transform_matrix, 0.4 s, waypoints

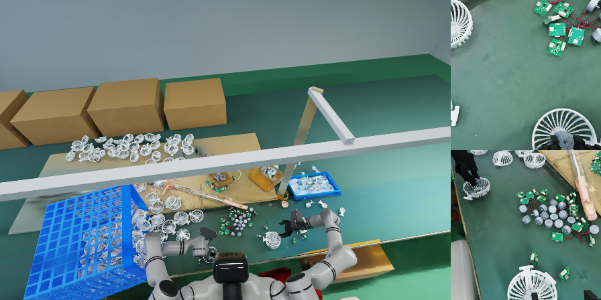R 353 -316 147, 16 56 -82, 96 -28 0, 61. L 265 117 58, 18 -8 -98, -43 -90 0, 23. Camera -86 5 1393, 66 -1 -75, -4 -100 -3
right matrix: 0.228 0.960 0.164 0.353 0.783 -0.281 0.555 -0.316 0.579 0.002 -0.815 0.147; gripper: 0.061
left matrix: 0.887 -0.426 0.178 0.265 -0.418 -0.905 -0.079 0.117 0.194 -0.004 -0.981 0.058; gripper: 0.023

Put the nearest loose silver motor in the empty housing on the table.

right matrix: 0.227 0.960 0.165 0.353 0.783 -0.281 0.555 -0.316 0.579 0.003 -0.815 0.147; gripper: 0.062
left matrix: 0.890 -0.421 0.172 0.262 -0.413 -0.907 -0.083 0.117 0.191 0.003 -0.982 0.033; gripper: 0.000
